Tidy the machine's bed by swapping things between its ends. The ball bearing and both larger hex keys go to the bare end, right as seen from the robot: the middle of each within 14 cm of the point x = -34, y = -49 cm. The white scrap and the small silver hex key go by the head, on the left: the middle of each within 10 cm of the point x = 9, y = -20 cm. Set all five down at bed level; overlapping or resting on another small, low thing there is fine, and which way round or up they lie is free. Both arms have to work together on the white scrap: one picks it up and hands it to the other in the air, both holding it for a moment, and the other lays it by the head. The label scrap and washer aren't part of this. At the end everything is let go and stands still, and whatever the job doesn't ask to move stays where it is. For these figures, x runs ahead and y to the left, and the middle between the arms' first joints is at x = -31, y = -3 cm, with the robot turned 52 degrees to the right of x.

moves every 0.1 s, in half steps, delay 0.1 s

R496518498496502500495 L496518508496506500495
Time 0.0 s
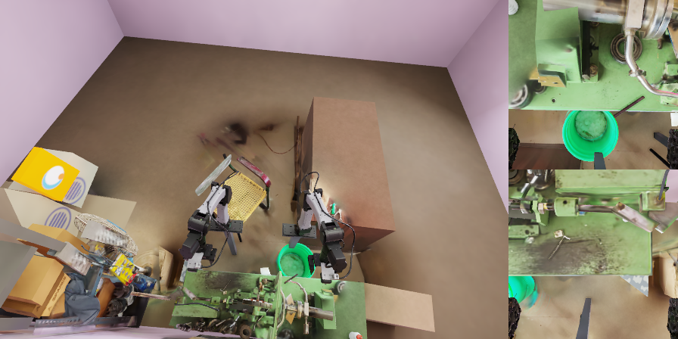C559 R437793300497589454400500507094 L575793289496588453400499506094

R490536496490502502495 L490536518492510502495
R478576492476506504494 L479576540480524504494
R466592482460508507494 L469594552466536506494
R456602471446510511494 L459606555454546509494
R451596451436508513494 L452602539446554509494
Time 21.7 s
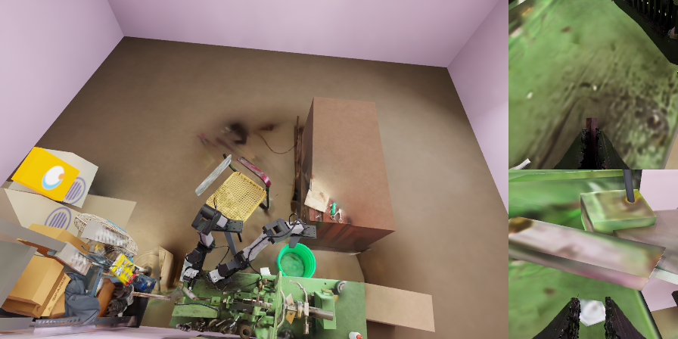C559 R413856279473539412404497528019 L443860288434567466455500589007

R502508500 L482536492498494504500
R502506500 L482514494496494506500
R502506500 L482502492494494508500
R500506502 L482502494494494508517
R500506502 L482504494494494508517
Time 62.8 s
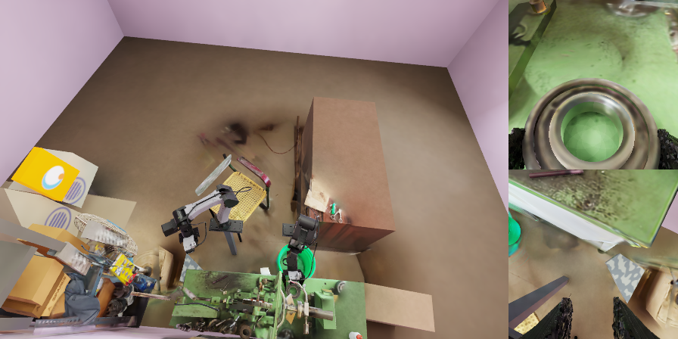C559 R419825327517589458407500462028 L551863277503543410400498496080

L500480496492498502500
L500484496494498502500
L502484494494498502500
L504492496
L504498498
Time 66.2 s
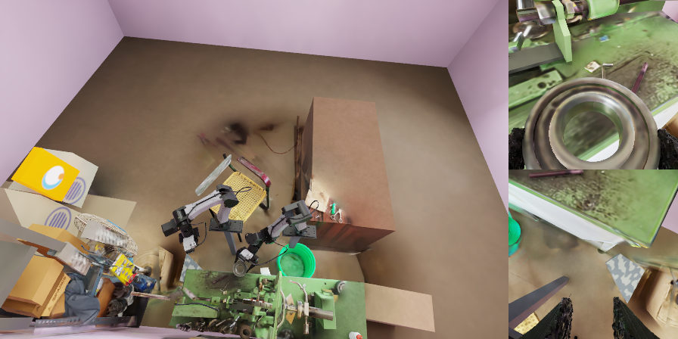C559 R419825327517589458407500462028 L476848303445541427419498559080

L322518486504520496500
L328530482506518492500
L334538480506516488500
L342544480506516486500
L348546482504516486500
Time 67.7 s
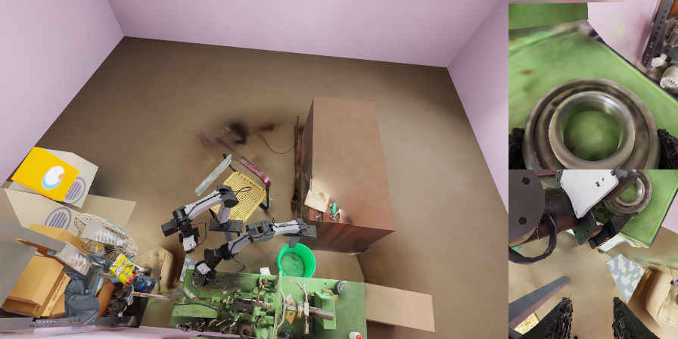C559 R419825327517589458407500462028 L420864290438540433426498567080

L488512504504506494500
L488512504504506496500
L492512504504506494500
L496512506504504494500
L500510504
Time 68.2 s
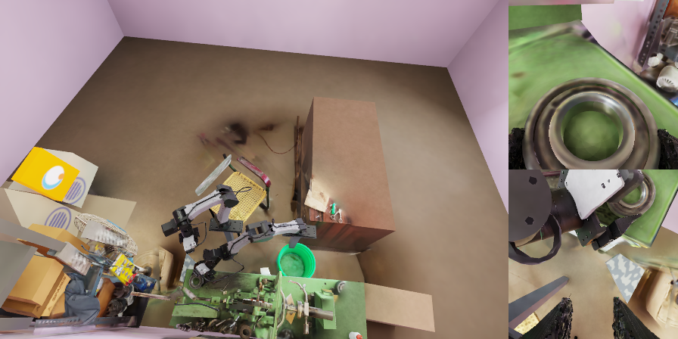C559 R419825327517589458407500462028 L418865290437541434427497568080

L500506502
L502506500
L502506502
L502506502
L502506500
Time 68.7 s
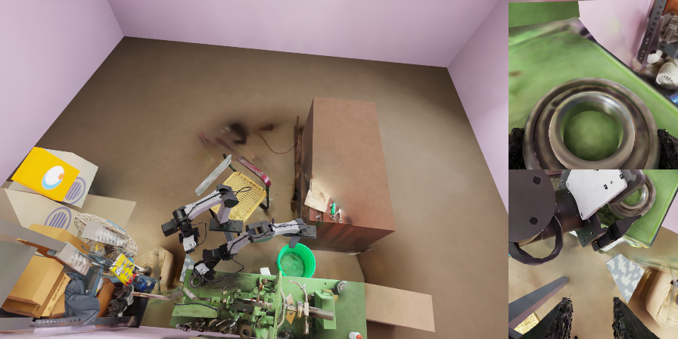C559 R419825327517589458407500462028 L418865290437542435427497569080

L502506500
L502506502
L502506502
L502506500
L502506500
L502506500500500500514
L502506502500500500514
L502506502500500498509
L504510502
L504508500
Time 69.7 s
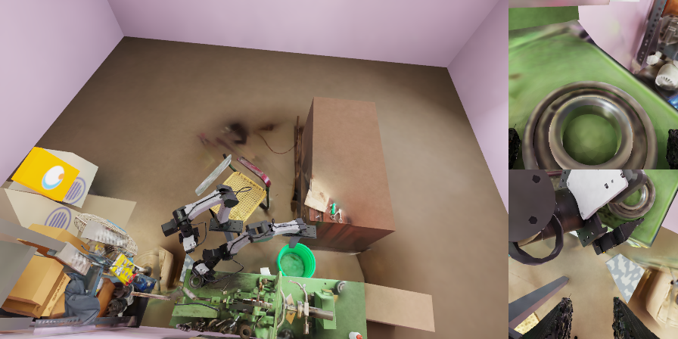C559 R419825327517589458407500462028 L417864290437542435427497569093

L504510500
L508490504
L512470510504500494500
L554452507512498486495
L596434507520494476495
L634440496526490472494
L650456478530486474494
L649520458530484472494
L645582454532486466494
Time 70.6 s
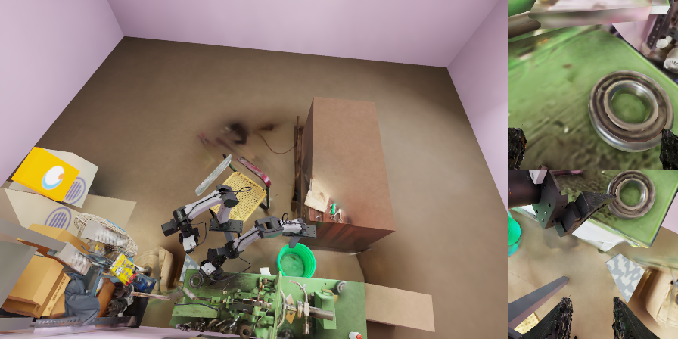C559 R419825327517589458407500462028 L433854289444554437425499566084

L626616464530490468494
L608614477526494472494
L578590491518498480494
L560578501514500484494
L556578511512500482494
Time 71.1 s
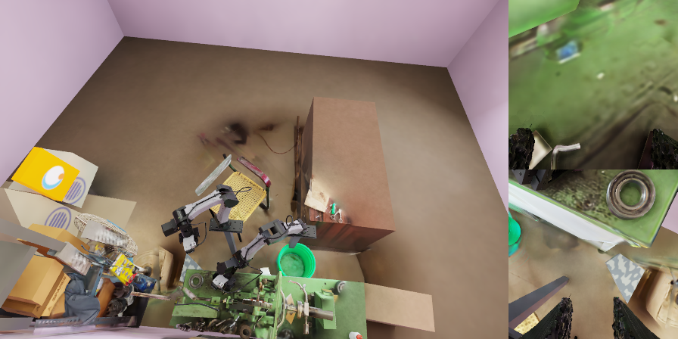C559 R419825327517589458407500462028 L449864279452564440421498561073

L556576513512500478494
L558576513512498476494
L558576513514498474494
L558576513514498474494
L558576513514498474494
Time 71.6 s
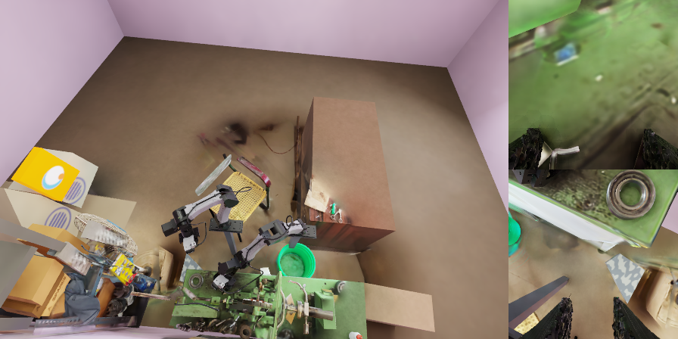C559 R419825327517589458407500462028 L449864279450563441422496562063

L558576513514498472494
L554572515514498472494
L550570519514498474494
L548570519516496476494
L544566519516496478494
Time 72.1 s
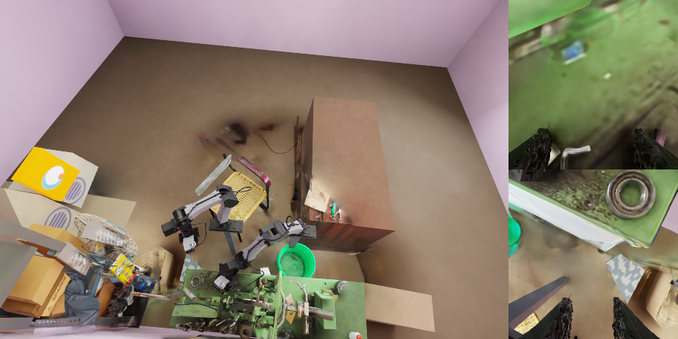C559 R419825327517589458407500462028 L450865278450562440422498563052

L542564521516496478494
L542564523516498478494
L540564523516498478494
L538564526518498478494
L538564526518498480494
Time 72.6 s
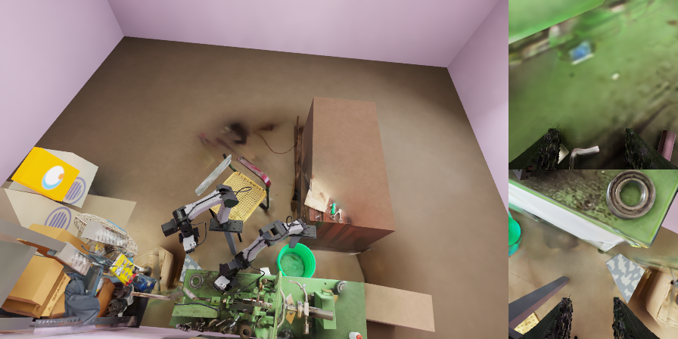C559 R419825327517589458407500462028 L451865277451562439421500562041

L536564528518500480494
L534564528518500480494
L534564530518500480494
L532564532518502480494
L532564532520502480495
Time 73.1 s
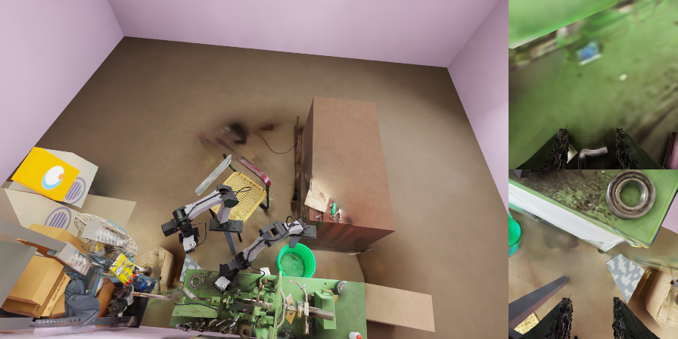C559 R419825327517589458407500462028 L452865276453562437420501560030

L530564534520502482500
L528564536520504482500
L528564536520504482500
L528564536520504482500
L500500500500500500500
hold
hold
L500504502
L500504504
L500504504
L500504504
L502504502
L502504502
L502504502
L502504502
L502504502
L502504502
L502504502
L502504502
L502504502
L502504502
L502504502
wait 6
L504484506
L506466510
L524460530504504498500
L543452547508508496500
L543452551508508496500
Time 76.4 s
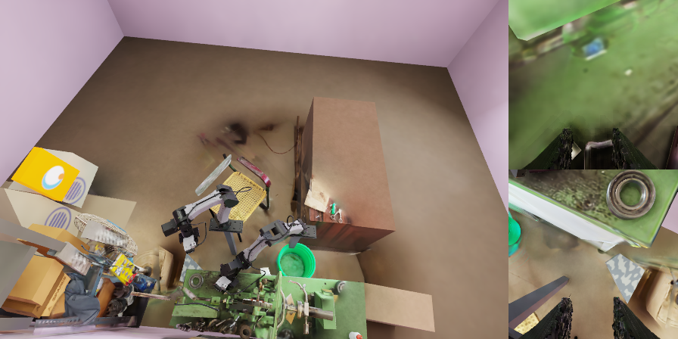C559 R419825327517589458407500462028 L455865277454564438420502561027

L529452542506508500500
L504450522500506506500
L492448512498504510500
L484448506496504512500
L484448504494504512500
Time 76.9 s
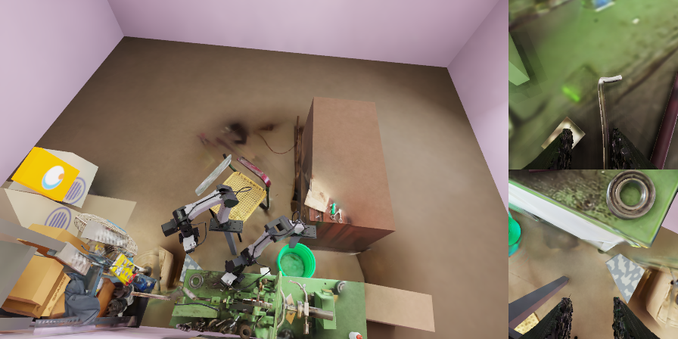C559 R419825327517589458407500462028 L462866283457570443422503562027

L484446502494504512500
L484448504494502512500
L482448500494502512500
L480450494492500512500
L480452488490500514500
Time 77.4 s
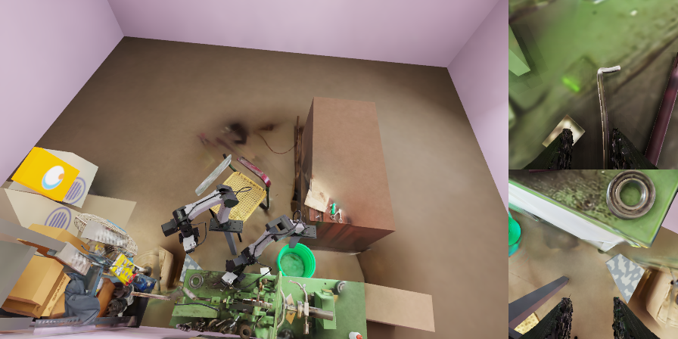C559 R419825327517589458407500462028 L463865285457571445423502563027

L480462488492498512500
L482472490492498510500
L484480490494500508500
L484480492494500508500
L484482492494500508500
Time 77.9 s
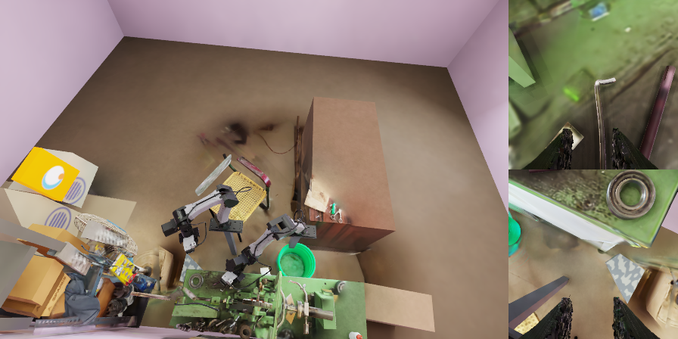C559 R419825327517589458407500462028 L462862284455570444423501563027

L488484494496500506500
L490488496
L492492498
L494494498
L496496498
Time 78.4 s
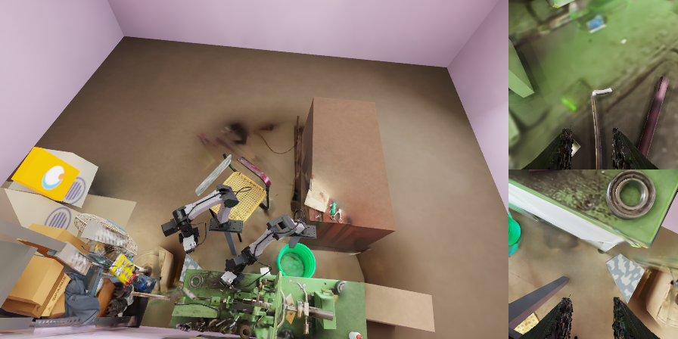C559 R419825327517589458407500462028 L461860284453567443423500563027

hold
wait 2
L488506482500498500495
L478512466498496500495
L471528452500494500494
L481566448504492494494
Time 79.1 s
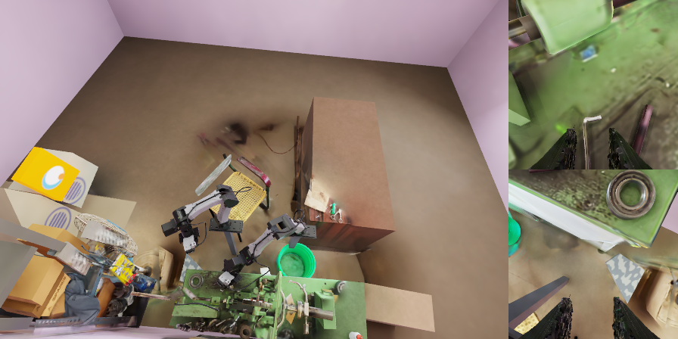C559 R419825327517589458407500462028 L456854281449562441423498563022

L500588466508494488494
L514586474508494486494
L520564482506494488494
L518550484506496490495
L520548486506496490495
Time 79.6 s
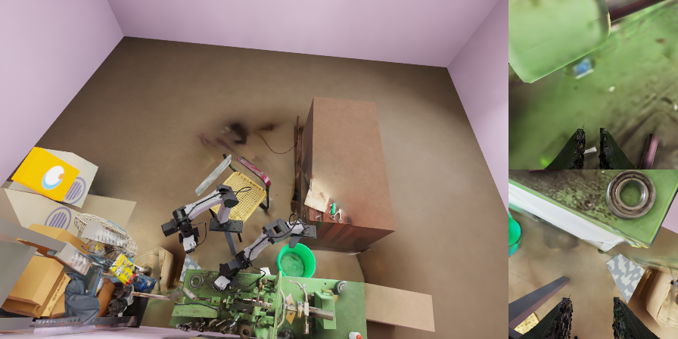C559 R419825327517589458407500462028 L451858277450563440422498563011

L522552488506496490495
L522554490506496490495
L522554490506496490500
L520548492506496490500
L514532496504498494500
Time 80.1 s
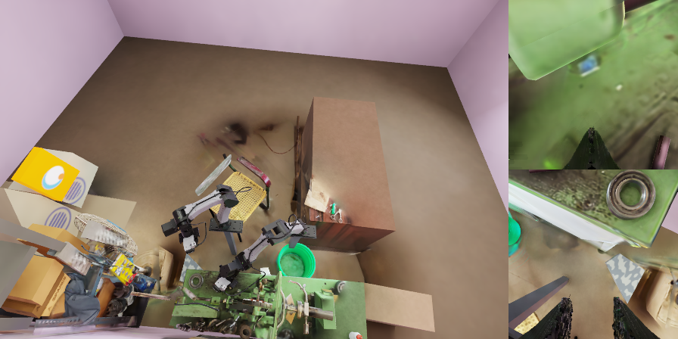C559 R419825327517589458407500462028 L453862275452564440421499562000

L508514500
L504504502500500498514
L502504502500500498514
L502504502500500498509
L502504502
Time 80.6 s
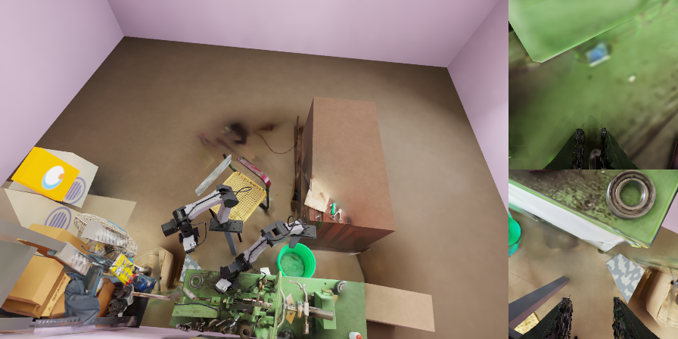C559 R419825327517589458407500462028 L454864275453566441421499561013

L502502502
L502502502
L504494504
L504486504500500502500
L514478522500502500507
L526472538500504500507
L535466556500506498510
L535460564502508498506
L513454548498506502500
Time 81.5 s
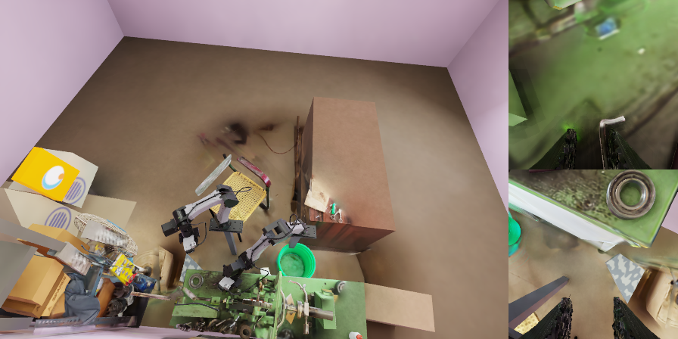C559 R419825327517589458407500462028 L459865279455568442421501561024

L500454534498506504500
L498464520498504504500
L502472516
L502472514
L500470514
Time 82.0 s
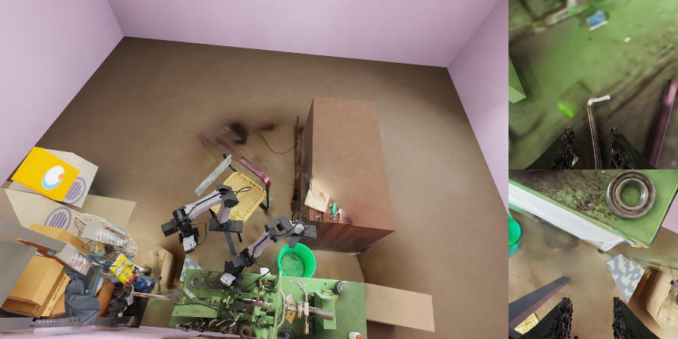C559 R419825327517589458407500462028 L460863282454568443422500563025

L500472512
L498482510
L502498508
L504508504
L504510504
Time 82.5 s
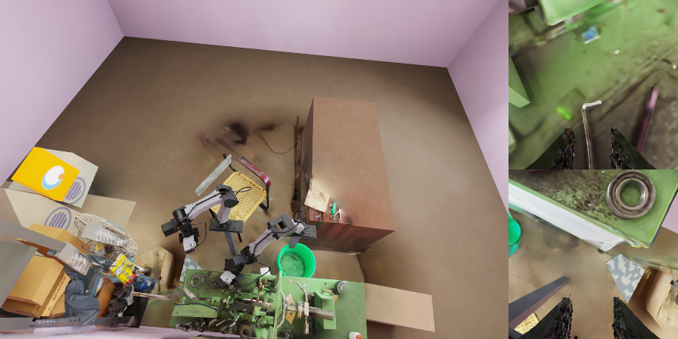C559 R419825327517589458407500462028 L460858284452566442423500564025

L500506502
hold
hold
hold
L500502500500500500540
L500502500500500500540
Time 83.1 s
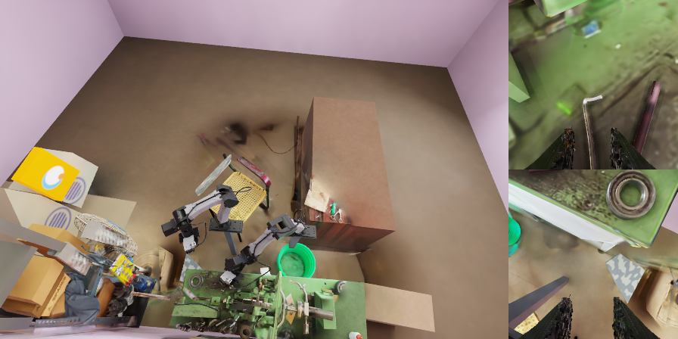C559 R419825327517589458407500462028 L460859284453567443423500564035

L500502498500500500520
hold
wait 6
L498512496500500498495
L494522490502498498495
L494532488502498496494
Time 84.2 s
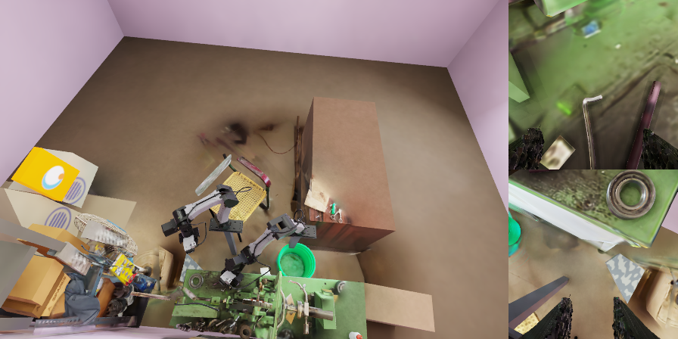C559 R419825327517589458407500462028 L460859284453567443423500564062

L492542484504498496494
L490538482502498496494
L486524482500498498494
L484512484500498500494
L488514484500498500494
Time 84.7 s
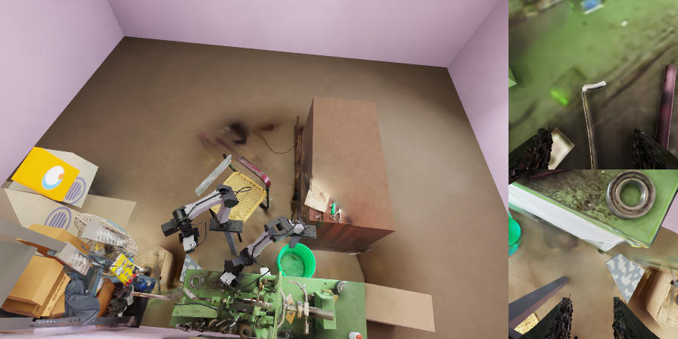C559 R419825327517589458407500462028 L460865284455570444423501564051

L492514486500498500494
L494512488500498500494
L494512488500498500494
L494512488500498500494
L494512488500498500494
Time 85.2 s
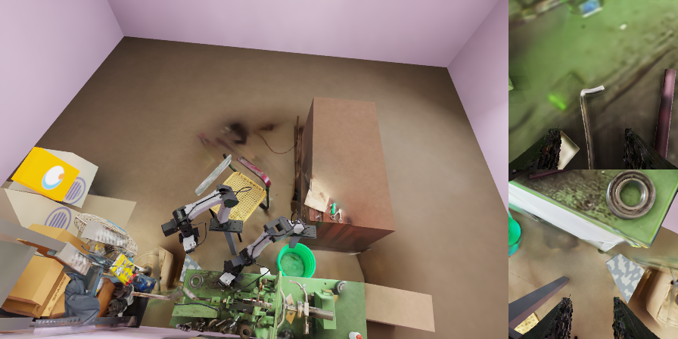C559 R419825327517589458407500462028 L459865284455570444423501564041

L494512488500498500494
L496512490500498500494
L498512494500500498494
L502512498502500498494
L504512500502500498494
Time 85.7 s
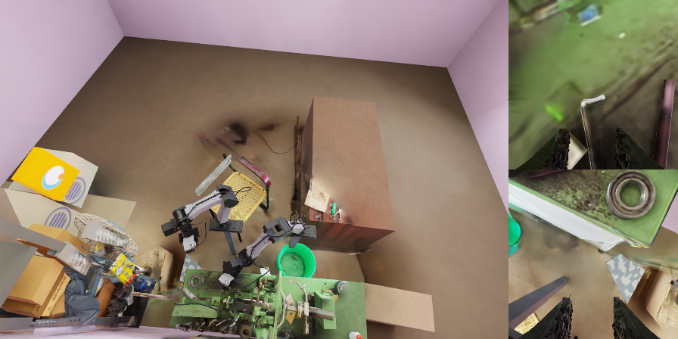C559 R419825327517589458407500462028 L458865282455569443423501563030

L506512502502500498494
L506512504504500498494
L506512504504500496494
L506512506504500496494
L506510506
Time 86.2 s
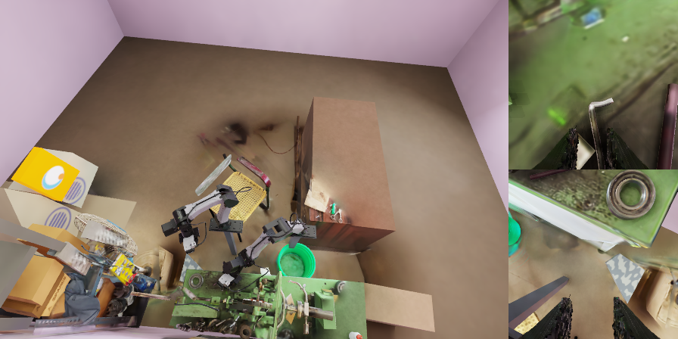C559 R419825327517589458407500462028 L458865282455568442422502563019

L504510506
L504510508
L504510508
L500508502502502498506
L496506496502500500506
L492504490500500500511
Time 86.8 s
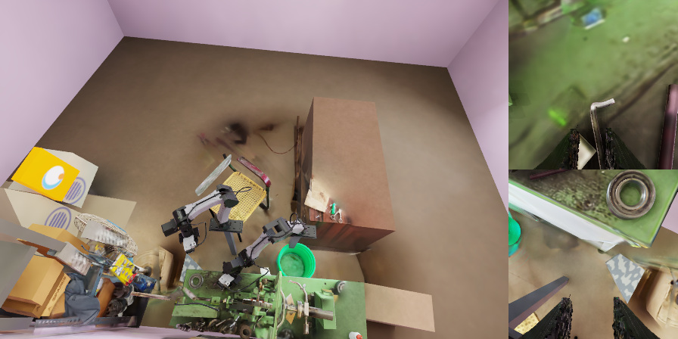C559 R419825327517589458407500462028 L458865281455568443422501563021

L492506484500498500508
L492506480500498500510
L492506476500496500506
L496506476
L500506478
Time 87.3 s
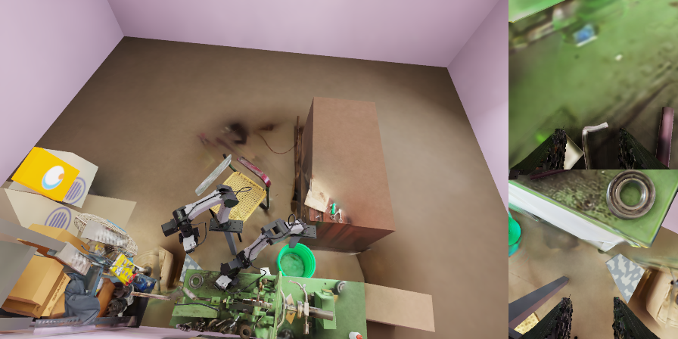C559 R419825327517589458407500462028 L454865279453567442422500563035

L504506482500496498500
L508506486
L510508490
L510508490
L510508490
L512508490
L512508492
L512508492
L512506492
L510506494
L510508496
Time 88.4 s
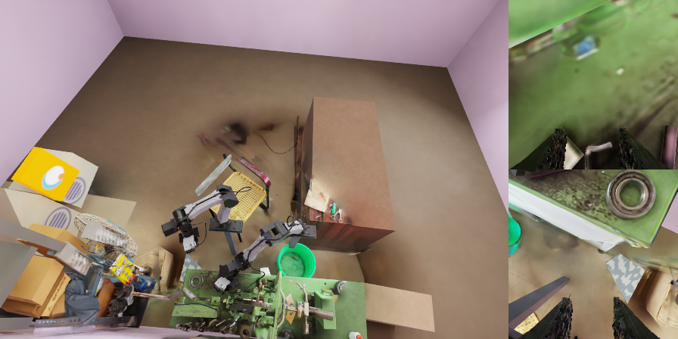C559 R419825327517589458407500462028 L452865277453566441422500562035

L508506498
L506506500
L506506500
L506506500
L504506500
L504506500
L504506502
L504504502
L504506502
L504506502
L504504502
L504504502
L502498502500500500500
L502492502
L502480502498500502500
L502472502498500504500
L504462506
L506452510496502506500
L506454510496502506500
L502454508496502506500
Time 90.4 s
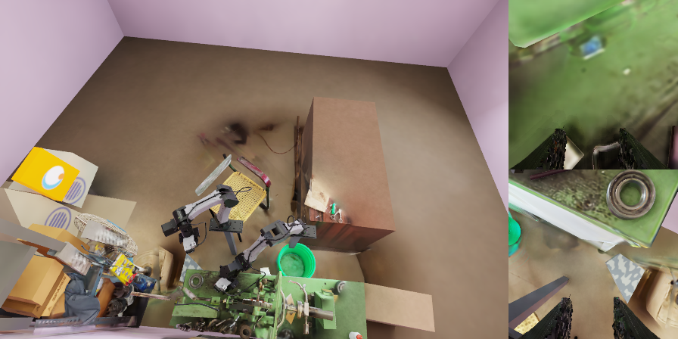C559 R419825327517589458407500462028 L454865276454566441421500562035

L494454506496502508500
L492454506496502508500
L492454506496502508500
L492452506496502508500
L490454506496502508500
L486454502494502508500
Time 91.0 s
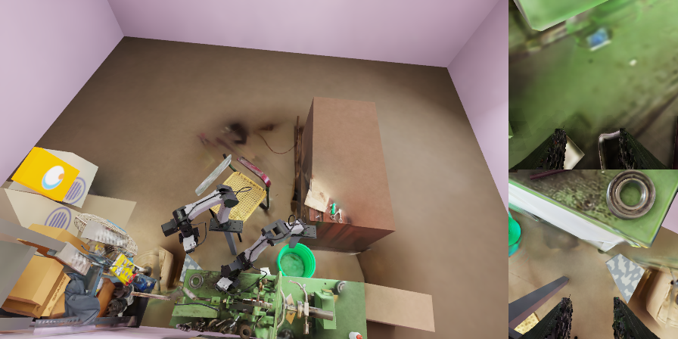C559 R419825327517589458407500462028 L456865277455568442421501562035

L482456498494502510500
L478456496492502512500
L476458496492502514500
L476460494492502512500
L480468492494502512500
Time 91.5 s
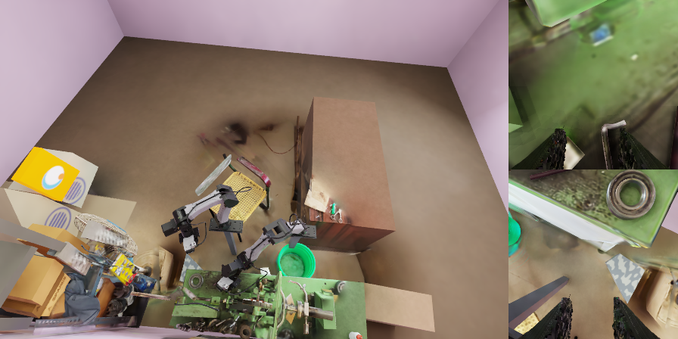C559 R419825327517589458407500462028 L457864278456568442421501562035

L482474492494500510500
L484480492494500510500
L486482492496500508500
L488486494496500506500
L492490498
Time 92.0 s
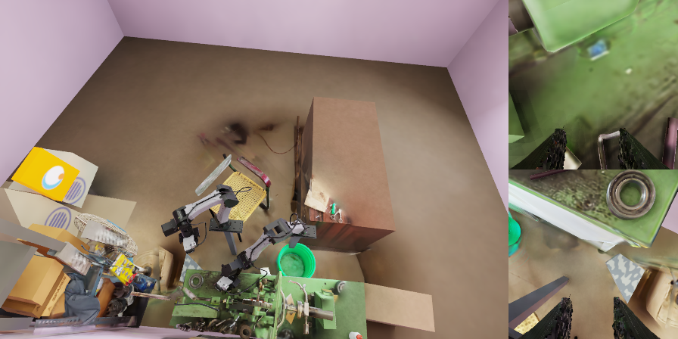C559 R419825327517589458407500462028 L456861277454566441421500562035

L492492498
L494494498
L496496498
L496496500
L496496500
L496498500
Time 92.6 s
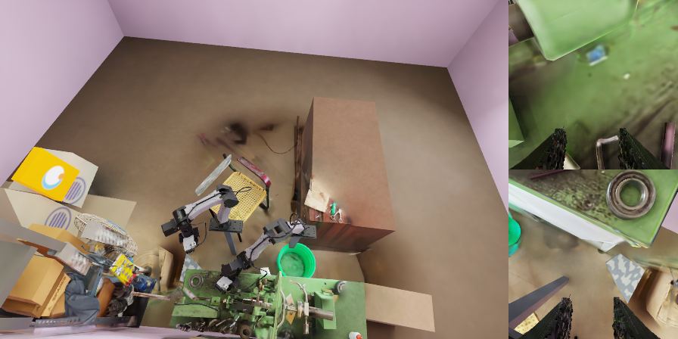C559 R419825327517589458407500462028 L455860277453565440421499562035

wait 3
L502504502
L502504502
L502504500
L502504500
L502504500
L512512516502502496500
L522520530504504492500
L526532534506504490500
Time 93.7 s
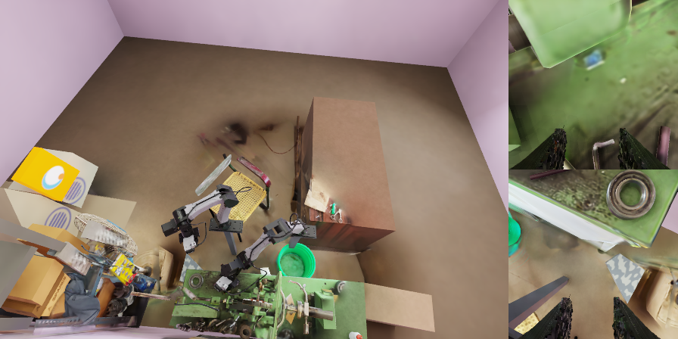C559 R419825327517589458407500462028 L454860277452564440421499562035

L528540534508504488500
L524540522506502490500
L522540516506502490500
L518538514506500492500
L516538512506500492500
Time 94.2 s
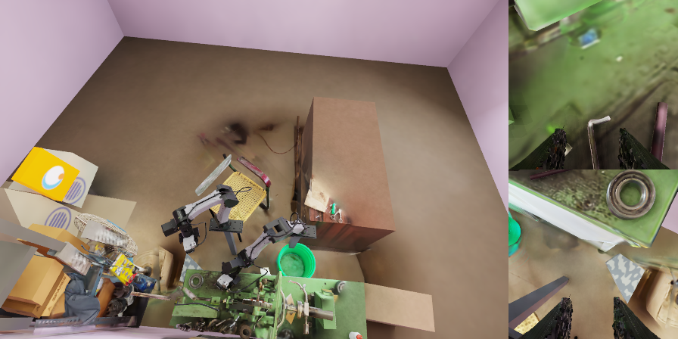C559 R419825327517589458407500462028 L456862280453567442422500563035

L514538506506500492500
L510538502504500492500
L504538496504500494500
L498538488504498494500
L494536484502498496500
L496540482504498494500
L504542486504498494500
L506538488504498494500
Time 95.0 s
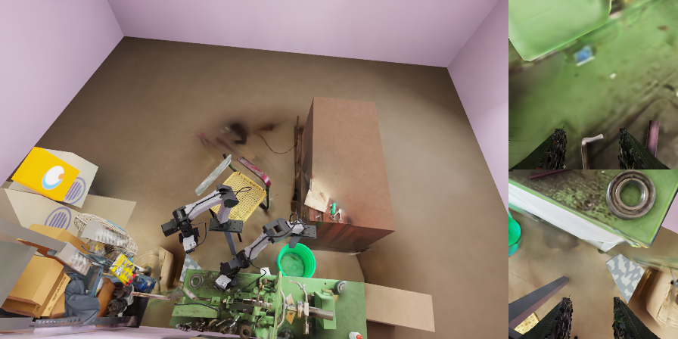C559 R419825327517589458407500462028 L453860278451564441422499563035

L508530490504498494500
L506520490502498496500
L510514492502498498500
L512506496
L512508496
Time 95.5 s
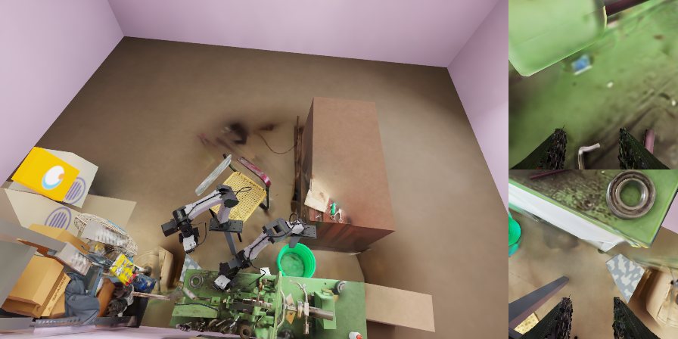C559 R419825327517589458407500462028 L452859278451563441422498563035

L512508496
L514508496
L514508496
L514510496
L512508496
L512508498
L512508498
L510508500
L508508502
L506506502
L504506504
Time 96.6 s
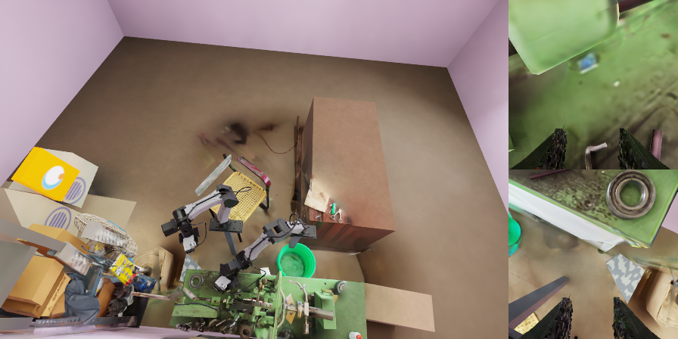C559 R419825327517589458407500462028 L453859277452564441422499562035

L502504504
L502504502
L502502502
hold
L502502502
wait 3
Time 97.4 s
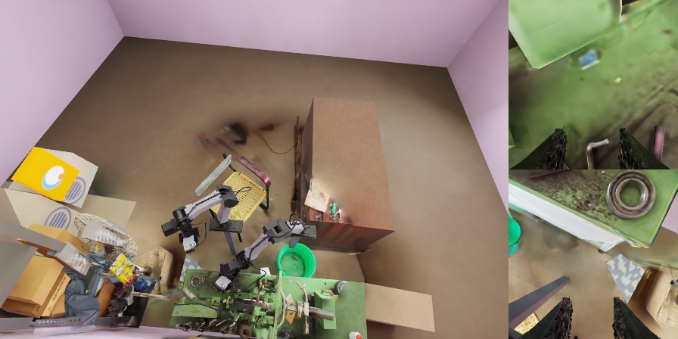C559 R419825327517589458407500462028 L453860277452565441422499562035

hold
L512504516500502498494
L526510532502504494494
L529518540504504494488
L519518540502506494491
L506522528502506494495
L496526522502504496500
